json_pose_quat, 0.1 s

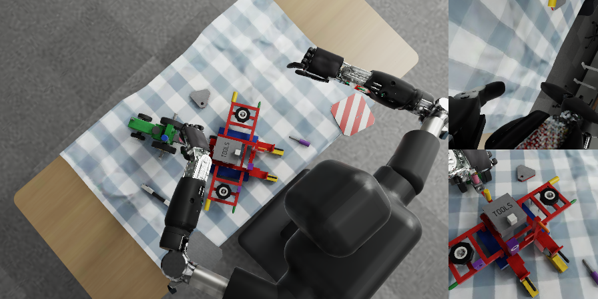R 393 -286 141, 65 33 -68, 53 44 72, 41, tips 16 18 146, -1 83 140, -2 40 81, -17 39 79, -33 39 78. L 471 100 105, 37 17 -91, 45 -89 1, 46, tips 7 16 147, 22 86 138, 14 40 79, 28 40 75, 44 41 72. Camera 292 112 1104, 7 -7 -99, -70 -72 0
{"right": {"position": [0.393, -0.286, 0.141], "rotation": [0.234, 0.420, 0.815, 0.323], "gripper": 0.041, "thumb": [0.016, 0.018, 0.146], "index": [-0.001, 0.083, 0.140], "middle": [-0.002, 0.040, 0.081], "ring": [-0.017, 0.039, 0.079], "little": [-0.033, 0.039, 0.078]}, "left": {"position": [0.471, 0.100, 0.105], "rotation": [0.042, -0.951, -0.227, -0.205], "gripper": 0.046, "thumb": [0.007, 0.016, 0.147], "index": [0.022, 0.086, 0.138], "middle": [0.014, 0.040, 0.079], "ring": [0.028, 0.040, 0.075], "little": [0.044, 0.041, 0.072]}}

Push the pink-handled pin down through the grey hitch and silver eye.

{"right": {"position": [0.393, -0.285, 0.141], "rotation": [0.234, 0.421, 0.814, 0.324], "gripper": 0.048, "thumb": [0.016, 0.019, 0.146]}, "left": {"position": [0.468, 0.098, 0.096], "rotation": [0.044, -0.951, -0.225, -0.205], "gripper": 0.043}}
